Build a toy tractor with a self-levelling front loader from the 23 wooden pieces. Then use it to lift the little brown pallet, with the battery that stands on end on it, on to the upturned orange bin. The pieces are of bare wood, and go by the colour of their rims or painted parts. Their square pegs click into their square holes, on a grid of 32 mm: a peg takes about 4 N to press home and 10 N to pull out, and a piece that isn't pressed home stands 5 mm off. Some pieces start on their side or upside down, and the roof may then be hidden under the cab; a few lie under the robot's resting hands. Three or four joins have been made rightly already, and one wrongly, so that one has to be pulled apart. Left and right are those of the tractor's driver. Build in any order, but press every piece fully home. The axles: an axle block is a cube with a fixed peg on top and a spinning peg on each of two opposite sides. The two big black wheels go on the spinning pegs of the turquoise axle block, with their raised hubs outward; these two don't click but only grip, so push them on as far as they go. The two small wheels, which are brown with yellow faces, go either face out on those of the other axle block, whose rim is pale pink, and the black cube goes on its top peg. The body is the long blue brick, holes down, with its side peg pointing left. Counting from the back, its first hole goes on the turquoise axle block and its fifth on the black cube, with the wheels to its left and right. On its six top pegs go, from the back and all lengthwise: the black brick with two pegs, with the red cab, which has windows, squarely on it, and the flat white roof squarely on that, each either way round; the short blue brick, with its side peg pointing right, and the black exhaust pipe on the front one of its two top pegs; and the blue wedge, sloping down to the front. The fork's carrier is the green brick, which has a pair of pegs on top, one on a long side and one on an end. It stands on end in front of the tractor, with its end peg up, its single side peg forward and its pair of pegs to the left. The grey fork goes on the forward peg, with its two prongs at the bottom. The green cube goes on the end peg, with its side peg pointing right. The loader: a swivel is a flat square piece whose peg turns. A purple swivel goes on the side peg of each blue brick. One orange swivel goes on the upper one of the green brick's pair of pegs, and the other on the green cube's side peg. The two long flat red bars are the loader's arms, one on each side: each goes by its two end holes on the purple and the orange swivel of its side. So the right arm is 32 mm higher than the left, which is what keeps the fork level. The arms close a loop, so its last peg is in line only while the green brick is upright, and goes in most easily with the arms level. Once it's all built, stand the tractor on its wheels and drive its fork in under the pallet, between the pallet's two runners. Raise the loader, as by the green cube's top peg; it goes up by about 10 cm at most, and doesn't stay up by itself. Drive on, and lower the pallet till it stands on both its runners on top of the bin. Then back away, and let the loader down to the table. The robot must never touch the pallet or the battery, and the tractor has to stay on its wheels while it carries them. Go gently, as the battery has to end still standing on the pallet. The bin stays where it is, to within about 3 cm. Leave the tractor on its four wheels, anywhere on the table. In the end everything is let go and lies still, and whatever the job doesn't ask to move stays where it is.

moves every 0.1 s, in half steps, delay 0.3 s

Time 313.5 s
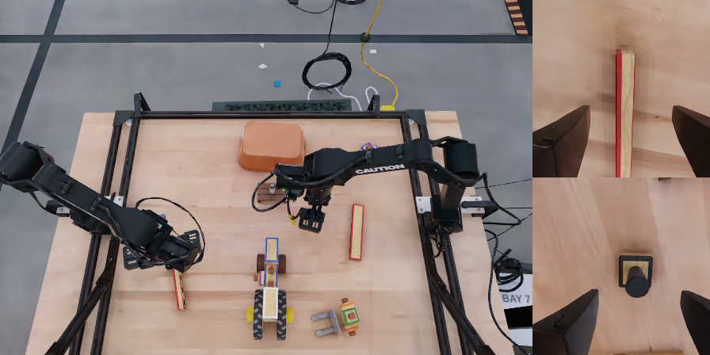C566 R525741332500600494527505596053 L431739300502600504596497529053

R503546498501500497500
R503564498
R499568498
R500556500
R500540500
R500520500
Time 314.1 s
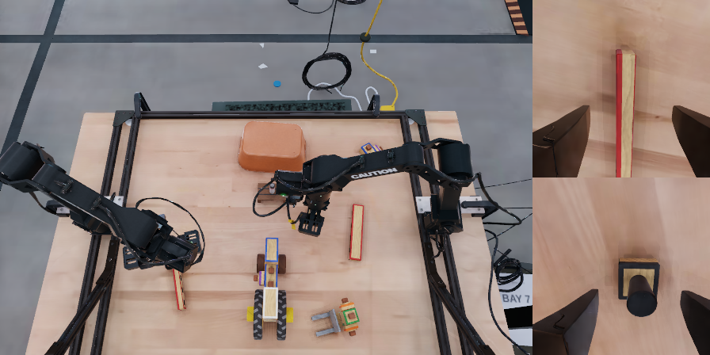C566 R525750332501600495527505596053 L431739300502600504596497529053

R501508502
hold
hold
hold
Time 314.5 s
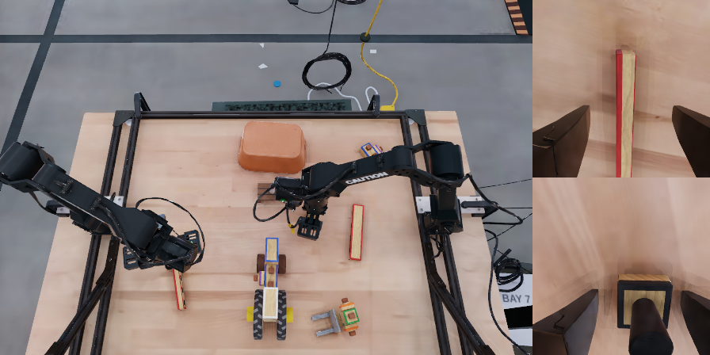C566 R525757332501600495527505596053 L431739300502600504596497529053

R500502500500500500460
R502502499500500500460
R502500499500500500460
R500500500500500500470
R500500500500500500470
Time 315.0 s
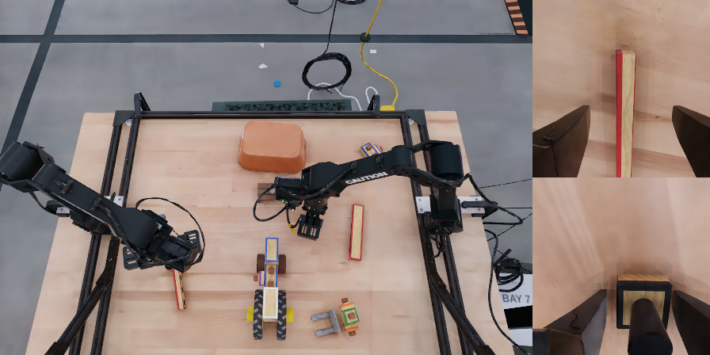C566 R525757332501600495527505596036 L431739300502600504596497529053

R500500500500500500470
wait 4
R500478500
R500458500
R521438525501510502490
R544430549500518500490
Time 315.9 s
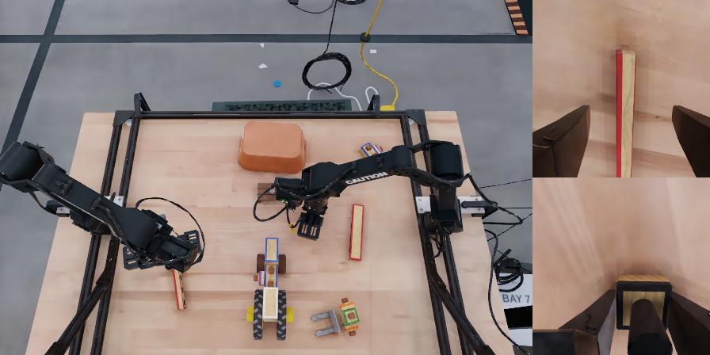C566 R525757332501600495527505596031 L431739300502600504596497529053

R564438576500530500490
R577450587500538500490
R586462596500544500490
R583466598498548501490
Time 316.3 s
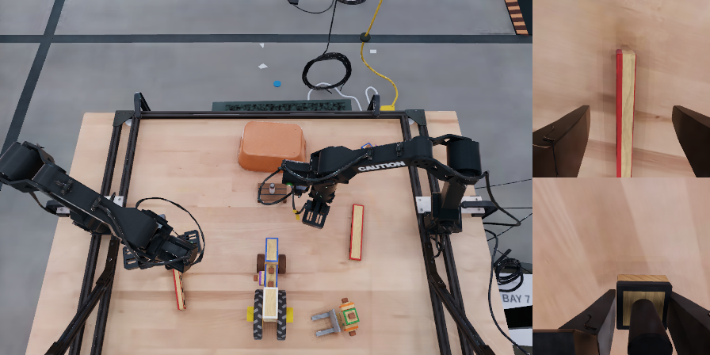C566 R530745338501600495536505593031 L431739300502600504596497529053

R586472599498548501490
R586476599500548500490
R586486599500544500490
R583492598501540502490
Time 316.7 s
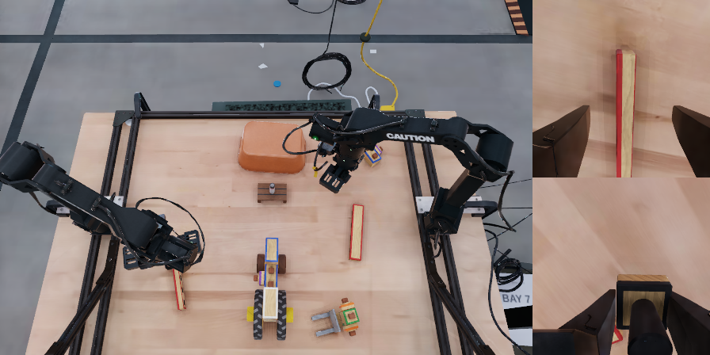C566 R546737359499600495563505578031 L431739300502600504596497529053

R569508581501530502490
R555520565500522500490
R531530538500512500490
R513534515
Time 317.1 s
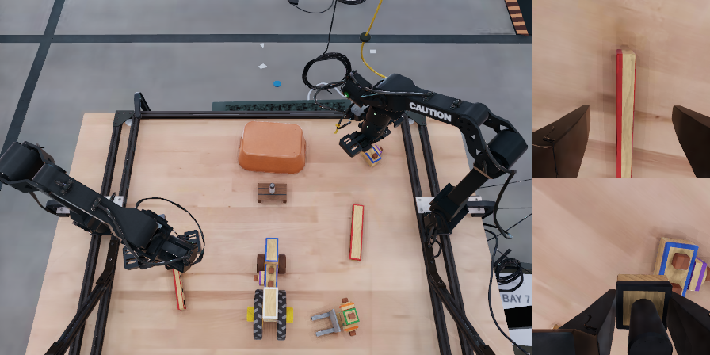C566 R562734379497600495583505556031 L431739300502600504596497529053

R501522502
R501508502
hold
hold
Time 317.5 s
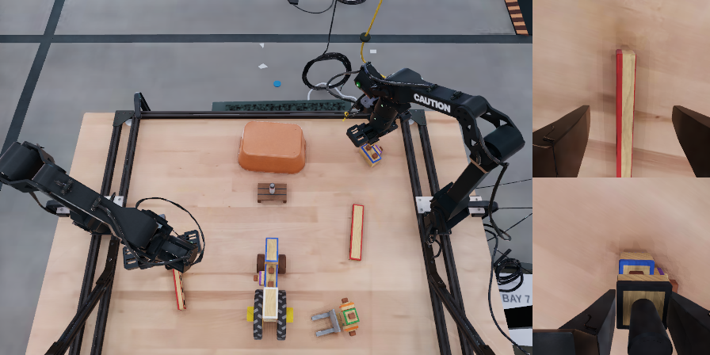C566 R568740386497600496587505550031 L431739300502600504596497529053

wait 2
R501506497499502498490
R502514495
R502518495
R500518496
R501518497
R501518497499502498490
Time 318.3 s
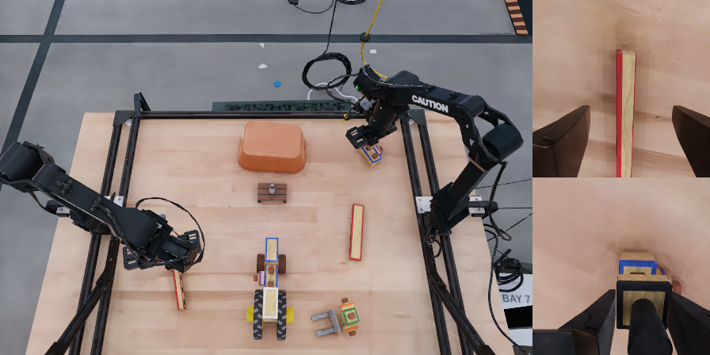C566 R568742385497600495587505549031 L431739300502600504596497529053

R500514500
R499512498
R500508500
R502510499
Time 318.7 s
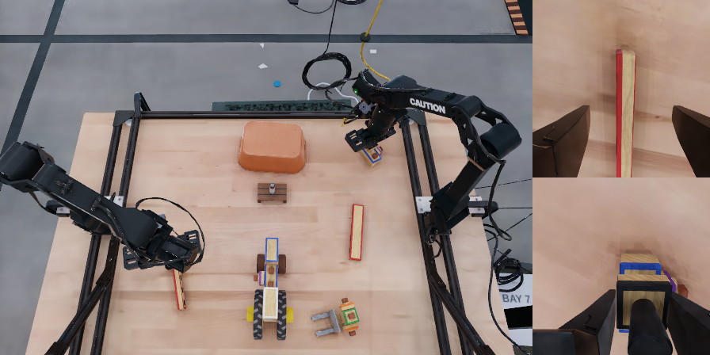C566 R568745385497600495587505549031 L431739300502600504596497529053

R500510500
R499510498
R502508499
R502506499
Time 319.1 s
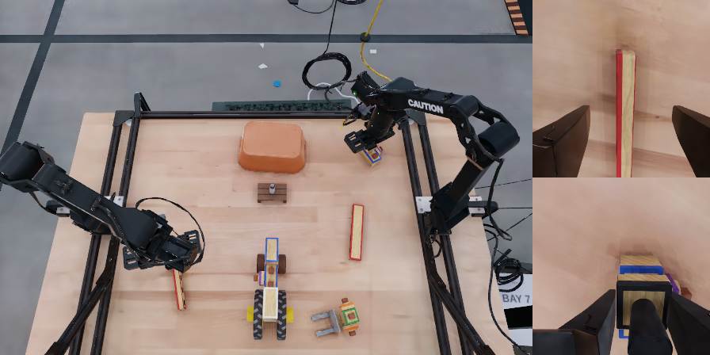C566 R568747385498600495587505548031 L431739300502600504596497529053

R502506499
R500508500
R501510497
R501508497
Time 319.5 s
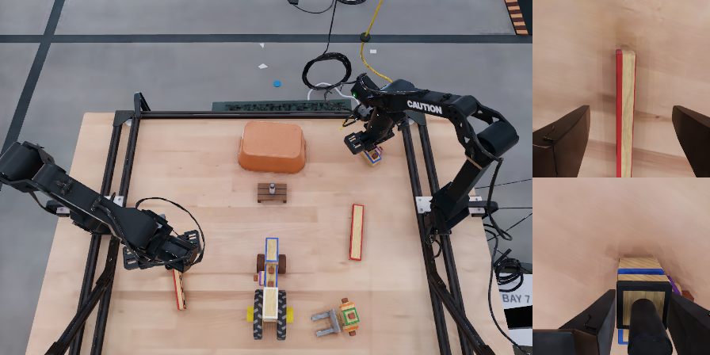C566 R568748385498600495587505548031 L431739300502600504596497529053

R501508497
R502506496
R502506496
R501506497
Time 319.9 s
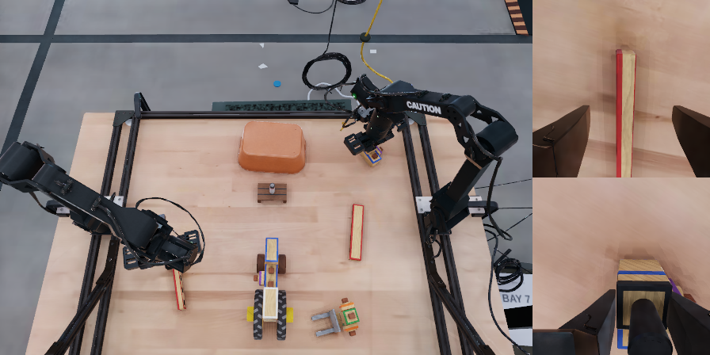C566 R568749385498600495587505548031 L431739300502600504596497529053

R503506498
R502506496
R502506496
R500500500500500500490
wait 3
R502500496499502498524
R506500494499502498524
R504500495499502498521
hold
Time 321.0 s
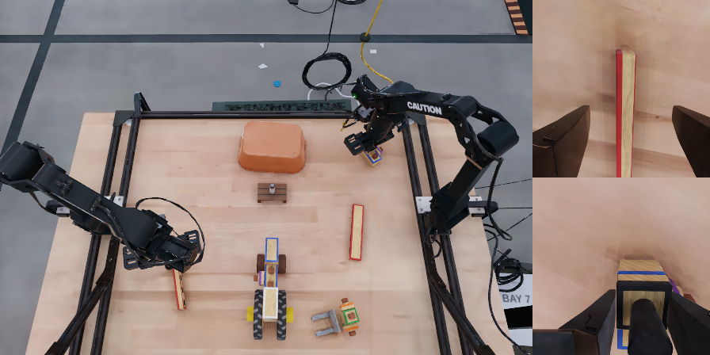C566 R568749385497600495587505548031 L431739300502600504596497529053

R500478500
R500458500
R501436502499486503500
R503428501494474506500
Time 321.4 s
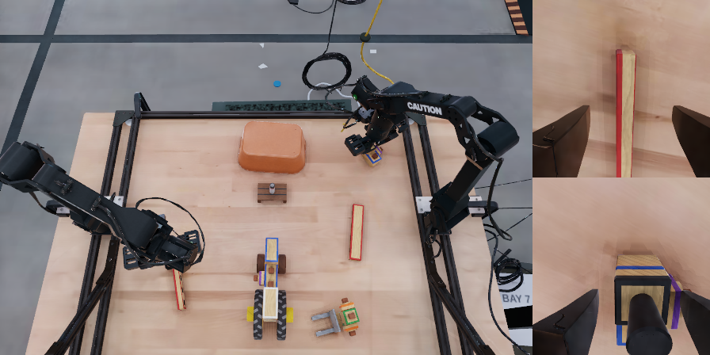C566 R569749384498600495588504547053 L431739300502600504596497529053

R507436505491450512500
R511454503487430517500
R516468507489422522500
R517472509491422526500
